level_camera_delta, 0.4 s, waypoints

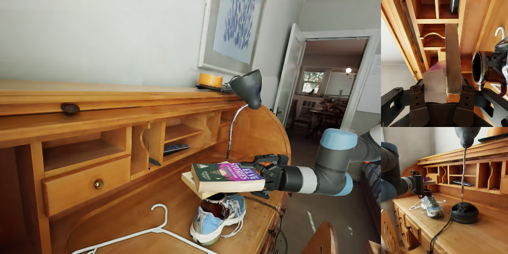R 181 250 484, -100 0 -2, 0 100 -2, 45. Camera 465, 3 25 97, 99 -11 0

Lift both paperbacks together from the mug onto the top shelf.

R481339496502525500460
